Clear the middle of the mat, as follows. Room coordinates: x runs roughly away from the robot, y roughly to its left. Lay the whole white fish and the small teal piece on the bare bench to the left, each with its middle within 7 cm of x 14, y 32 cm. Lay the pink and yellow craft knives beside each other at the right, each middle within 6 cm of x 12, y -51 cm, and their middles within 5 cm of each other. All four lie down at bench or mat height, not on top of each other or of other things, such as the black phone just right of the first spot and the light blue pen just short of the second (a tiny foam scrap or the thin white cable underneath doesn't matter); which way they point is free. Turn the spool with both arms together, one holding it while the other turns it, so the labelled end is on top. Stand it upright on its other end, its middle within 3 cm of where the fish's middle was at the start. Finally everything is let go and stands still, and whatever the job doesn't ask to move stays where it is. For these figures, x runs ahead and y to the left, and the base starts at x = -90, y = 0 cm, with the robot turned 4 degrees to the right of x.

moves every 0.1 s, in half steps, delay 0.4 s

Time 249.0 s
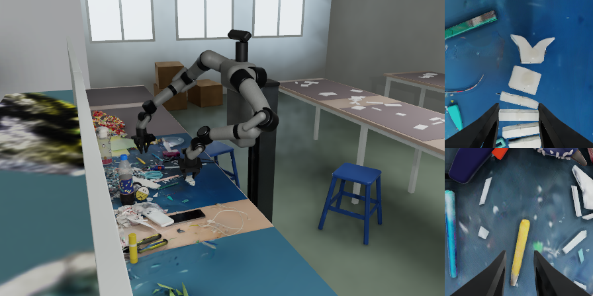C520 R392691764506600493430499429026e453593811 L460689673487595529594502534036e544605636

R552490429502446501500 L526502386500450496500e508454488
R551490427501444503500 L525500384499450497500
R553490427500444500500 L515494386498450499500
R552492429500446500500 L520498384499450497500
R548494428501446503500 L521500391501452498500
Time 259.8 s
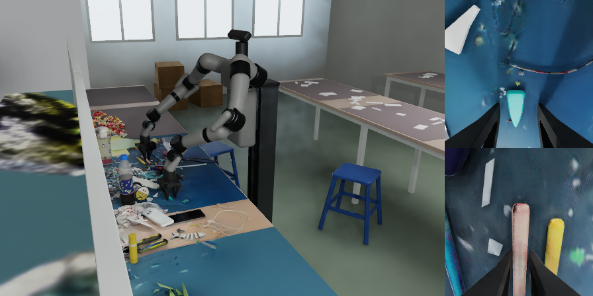C520 R393705773504600492416499445020e455601810 L441706659501600500582500557034e510608645

L497496505501500503490
L498498504501500503491
L499498502499500502493
L499498502499500502495
L498498504502500501494
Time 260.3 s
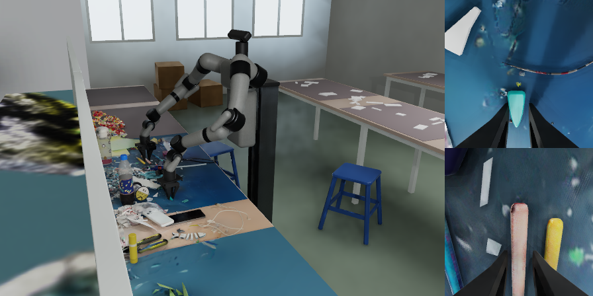C520 R393705773504600492416499445024e455601810 L441706659501600500582499557018e510608646

L498496504502500501505
hold
hold
hold
hold
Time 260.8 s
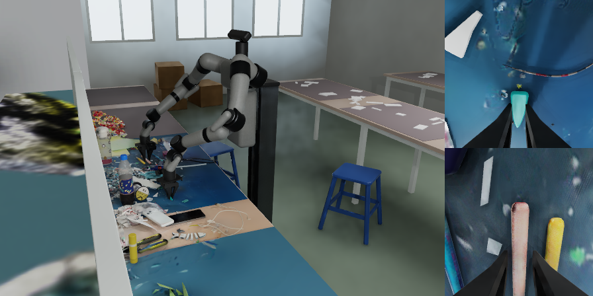C520 R393705773504600493416499445024e455601810 L441706659500600500583500556012e510608646

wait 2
R500490500 L498494499
R500482500 L501488498
R498460499 L499476497
R499444502 L501468498
R499428478494508499540 L500456496
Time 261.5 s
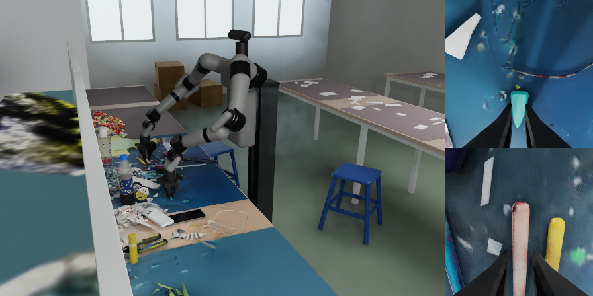C520 R393705773504600493416500446024e455600811 L441706660500600500583500556012e511608645

R498418453489518499540 L503452499
R509430414482530496540 L511450485
R520446390479540493528 L518446471
R526462376477542494516 L535458443
R523468368473540496505 L547472427496496498500
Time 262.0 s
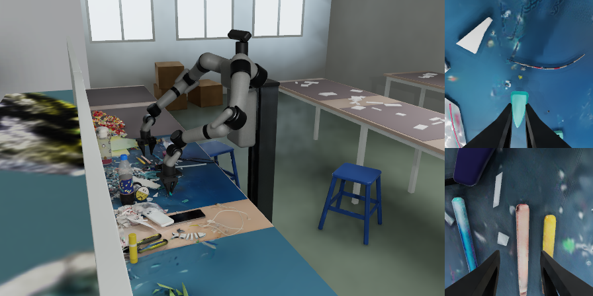C520 R395697772506599492415500448038e456595814 L440700660498600501583501556012e512605643

R522478369471540500500 L553484418
R521486371472542503500 L547486420498496499500
R529496373472544503500 L546490422
R533498370472542503500 L548496423501496498500
R533498370472542503500 L548500423
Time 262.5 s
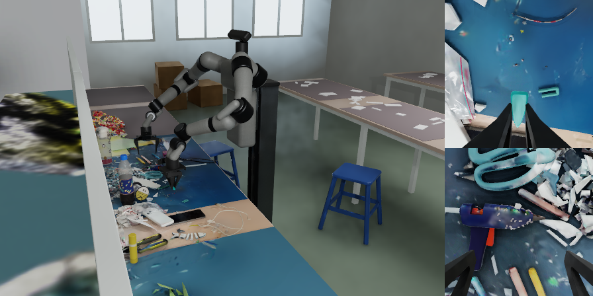C520 R400684743503595470401498484085e455596812 L447689649499600500582501557012e519595636

R528496370471542502500 L548500423
R531496369471542502500 L552506420498496499500
R532496372472544503500 L553510417498494499500
R531494369473544507500 L552518420
R528494372475544511500 L551522422498496499500
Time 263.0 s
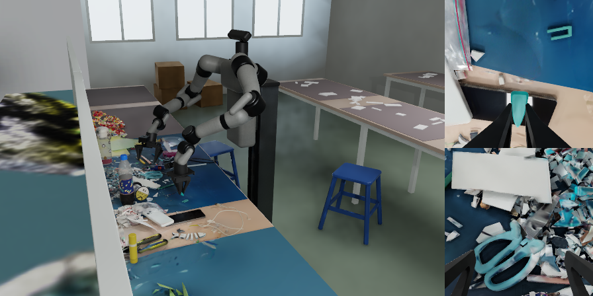C520 R405684713483586452403495525085e459616801 L457687631499600500582501558012e530588632

R520496397480538511500 L543522438
R522494413483530508500e579538400 L535520452501496498500
R508496444490522507500e564524423 L519514467
R509498460490516502500 L516510474
R500498485497508503500 L508506488
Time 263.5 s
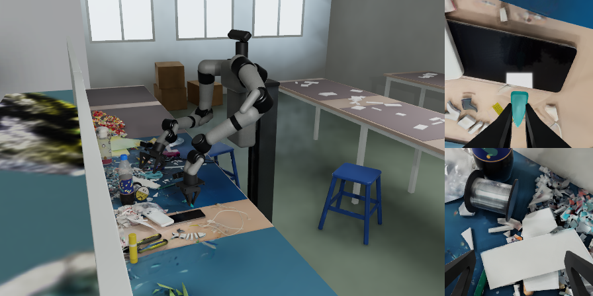C520 R411683682457572446420497560085e475639777 L469690612499600499580501560012e536585630

R497498497e509500489 L507502494
R497500503e508500493 L502500496
hold
hold
hold
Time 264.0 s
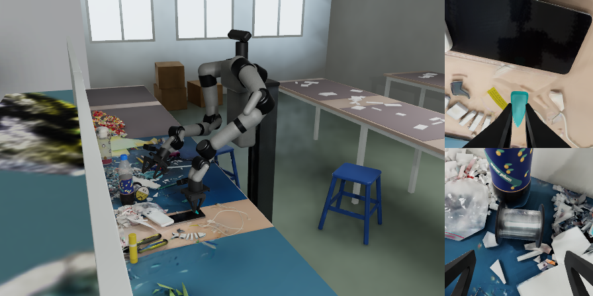C520 R414682670447566447428499570085e486644762 L473693606500600500579500562012e538586630

R497496501
R497496501
hold
hold
R492510488500510500500 L502512496
